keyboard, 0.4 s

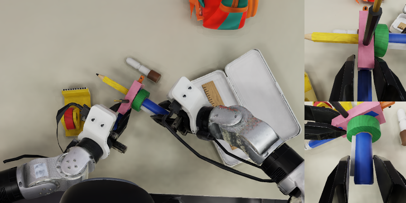R 15 840 222, -77 55 32, 51 24 83, 26. L -57 843 228, 50 38 78, 85 -4 -53, 17. Camera 913, 0 96 28, 100 0 0

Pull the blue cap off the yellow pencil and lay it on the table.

R> d16 r1 s10 x26 L> d1 f1 s2 x17
